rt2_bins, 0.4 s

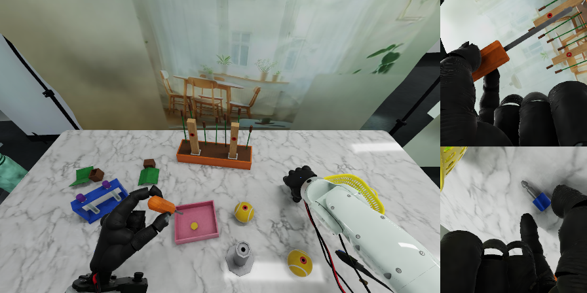R 491 -279 21, 0 0 -100, -100 -2 0, 34, tips -1 -119 201, -1 -165 191, -10 -130 105, 7 -131 92, 23 -123 99. L 319 94 284, 40 -89 21, 91 41 3, 18, tips -18 129 205, -27 162 189, -21 130 100, -12 126 85, 11 123 92. Camera 170 -11 611, 68 0 -74, 0 -100 0

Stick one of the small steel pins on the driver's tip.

0 128 128 119 128 128 128 171 128 128 128 128 128 128 128 128 128 128 128 128 128 128 128 128 128 128 128 128 128 255 128 128 128 128 128 128 128 128 128 128 128 128 128 128 128
